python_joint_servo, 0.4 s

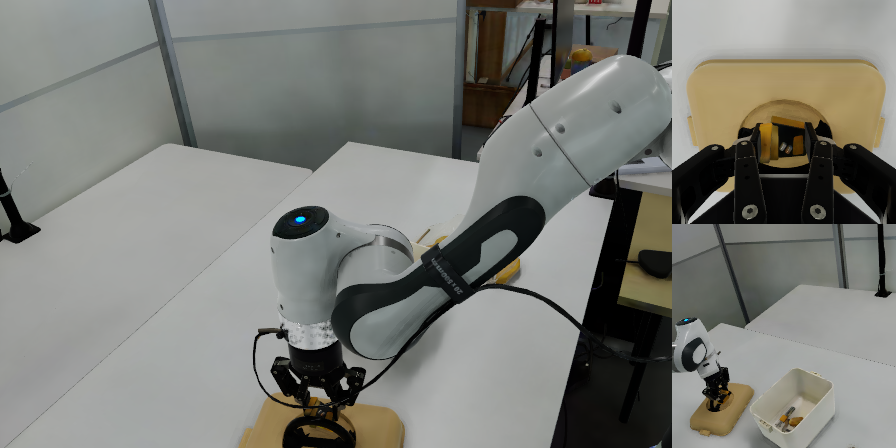R joints 18 11 11 -118 -3 129 100, 510 280 77, 2 1 -100, -94 -34 -2, 43. Camera 138 710 787, 49 -67 -55, -83 -55 -7
arm.servo_j([0.314, 0.186, 0.192, -2.064, -0.051, 2.255, 1.751])
arm.gripper.move(0.043)

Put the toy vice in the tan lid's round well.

arm.servo_j([0.324, 0.199, 0.202, -2.067, -0.061, 2.271, 1.796])
arm.gripper.move(0.003)
